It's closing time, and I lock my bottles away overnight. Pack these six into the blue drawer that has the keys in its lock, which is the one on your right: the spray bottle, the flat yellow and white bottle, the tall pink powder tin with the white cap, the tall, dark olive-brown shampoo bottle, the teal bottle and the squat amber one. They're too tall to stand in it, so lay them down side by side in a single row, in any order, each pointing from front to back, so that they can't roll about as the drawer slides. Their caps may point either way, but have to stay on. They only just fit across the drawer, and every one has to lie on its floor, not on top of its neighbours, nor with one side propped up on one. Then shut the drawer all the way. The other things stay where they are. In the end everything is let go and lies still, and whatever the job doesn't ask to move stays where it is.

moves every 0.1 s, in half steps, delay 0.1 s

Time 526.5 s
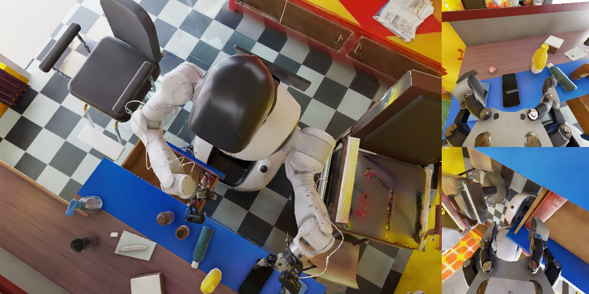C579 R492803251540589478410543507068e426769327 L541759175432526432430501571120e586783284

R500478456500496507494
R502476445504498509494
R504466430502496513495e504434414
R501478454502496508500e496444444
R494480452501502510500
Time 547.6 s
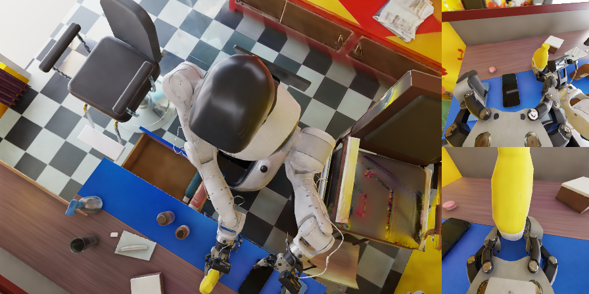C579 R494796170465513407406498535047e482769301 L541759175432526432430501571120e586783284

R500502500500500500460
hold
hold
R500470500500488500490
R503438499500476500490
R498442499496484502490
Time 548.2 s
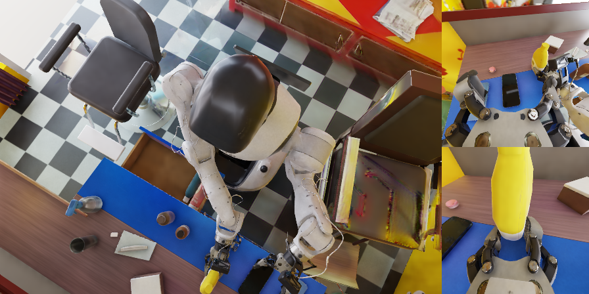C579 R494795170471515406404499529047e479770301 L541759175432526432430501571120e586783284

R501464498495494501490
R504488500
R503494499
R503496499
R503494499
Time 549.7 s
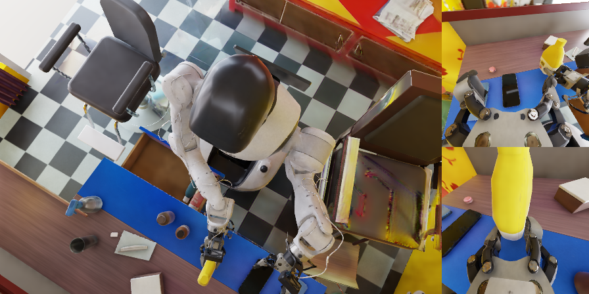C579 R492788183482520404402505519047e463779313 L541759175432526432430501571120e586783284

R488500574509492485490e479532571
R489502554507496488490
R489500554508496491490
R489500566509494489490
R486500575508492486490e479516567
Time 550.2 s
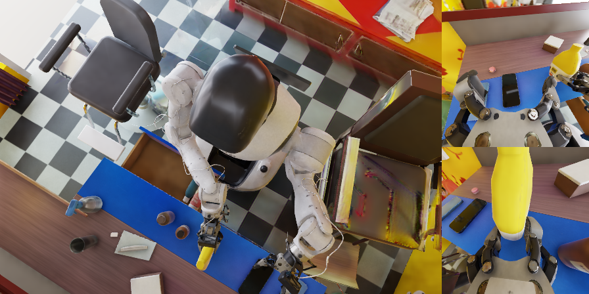C579 R491788198491529405402514514047e458784326 L541759175432526432430501571120e586783284

R488502551506494490490e493512551
R487502553508496491490
R487500565510494487490
R486500575511494486490
R488500551508496491490
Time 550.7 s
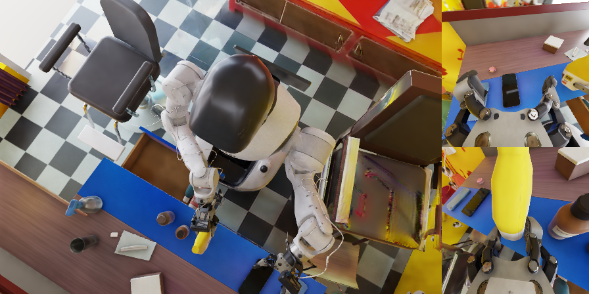C579 R489788214500536407403524509047e453786339 L541759175432526432430501571120e586783284

R488502551506494490490
R487502565507492488490
R482506573510494487490
R482506573511494486490
R478510573513494487490
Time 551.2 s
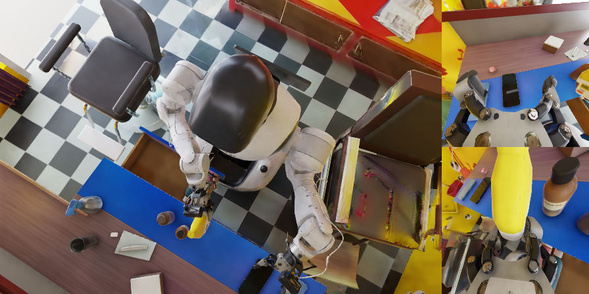C579 R487788230511542410406534505047e447785353 L541759175432526432430501571120e586783284

R477512563511494490490e491486567
R476516560509494489490e493482570
R476524565511494486490
R473526561512496488490
R470528559512496488490
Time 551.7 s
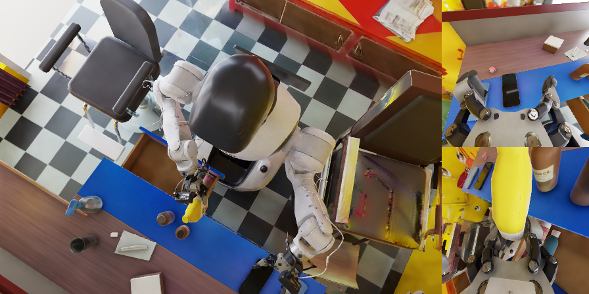C579 R482791246522548415411545502046e443780370 L541759175432526432430501571120e586783284

R470530562510494487490
R469534561512494488490
R469536561513494489490
R466538561513494487490
R466540561513496487490
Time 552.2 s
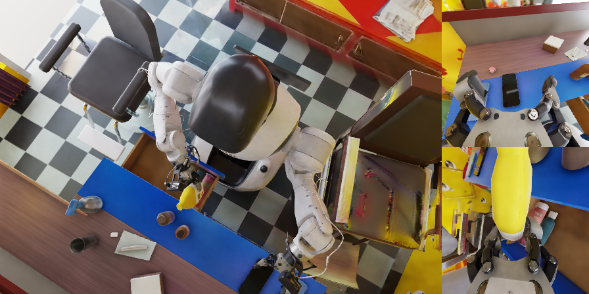C579 R477797260534552421417555500046e439771385 L541759175432526432430501571120e586783284

R463544562514496488490
R466544561515492486490
R464546560517492487490e497470528
R463550555518494485490e497480517
R465552551519492483490
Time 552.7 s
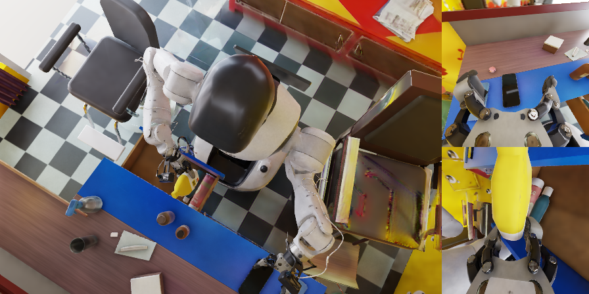C579 R470806275547555431425566501046e437762394 L541759175432526432430501571120e586783284

R470544538516494489490
R473542526516494489490
R475546522519490483490
R471552518524488484490
R475546511521490484490
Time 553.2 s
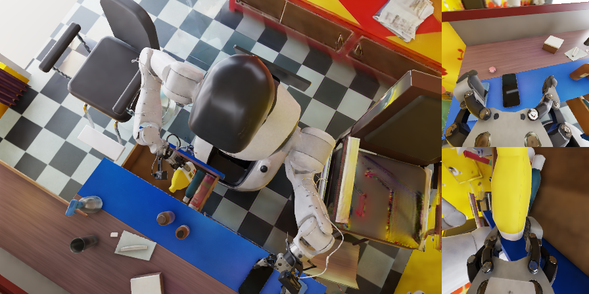C579 R464817284560557444435576508046e433761392 L541759175432526432430501571120e586783284

R483526501511494493490
R489522503511494493490
R496522507513490489490
R495524504512492491490
R496512500506496494490
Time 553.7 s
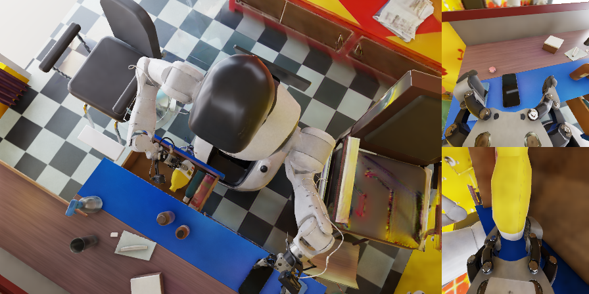C579 R462825287570558457442580513046e430765384 L541759175432526432430501571120e586783284

R498510499505498496490
R498514499
R499516497504500498490e488498488
R498512499e486494489
R501508498
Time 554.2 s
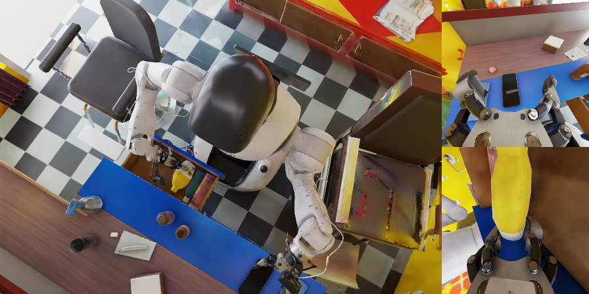C579 R462828286572557460444582515046e429767381 L541759175432526432430501571120e586783284

R506506494
R505504496
hold
hold
hold
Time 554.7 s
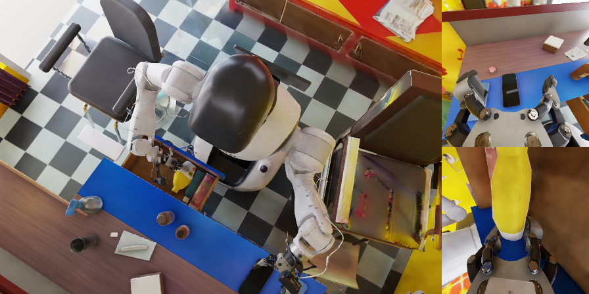C579 R463829286572557461444581515046e428767380 L541759175432526432430501571120e586783284

R498500499503502499514
R498500499501500498511
R498500499500500500509
hold
hold
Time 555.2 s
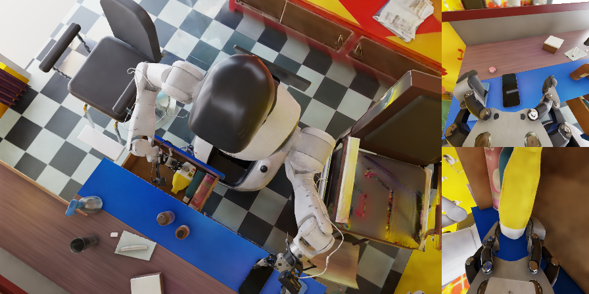C579 R462829286572557461444581516056e428766380 L541759175432526432430501571120e586783284

hold
R475494515
R449488530
R448492529
R458490519500510507500
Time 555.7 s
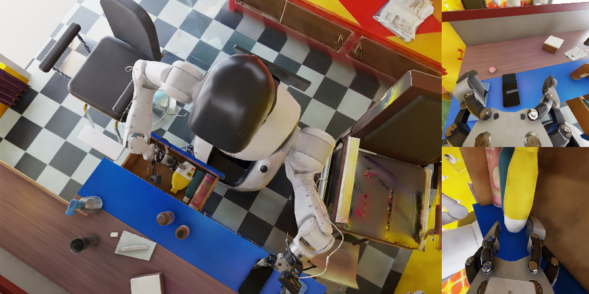C579 R457827289572557461444582515056e426763382 L541759175432526432430501571120e586783284

R465480512497518512500
R465470512496524519500e483430555
R468466511494526522500e487422557
R464464509495522525500
R460464504494522526500
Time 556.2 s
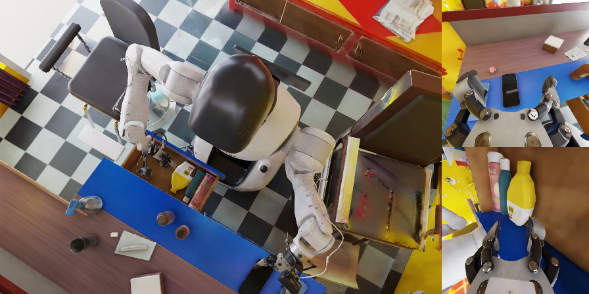C579 R447821289554564445437574523056e424751392 L541759175432526432430501571120e586783284

R476476502495512516500
R499494506
R501502503
hold
hold
